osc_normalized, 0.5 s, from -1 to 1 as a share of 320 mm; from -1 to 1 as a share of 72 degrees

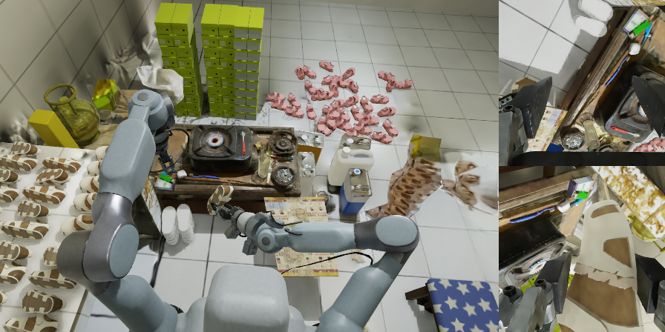R 452 143 300, 57 68 -46, -37 72 59, 46. L 477 307 496, 11 7 -99, 82 56 13, 70. Camera -80 5 1338, 57 3 -82, 9 -100 3

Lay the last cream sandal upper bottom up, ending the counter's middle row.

[0.041, 0.182, 0.152, -0.179, -0.282, 0.151, 0.98, -0.040, -0.265, -0.019, -0.105, -0.062, 0.105, -0.39]
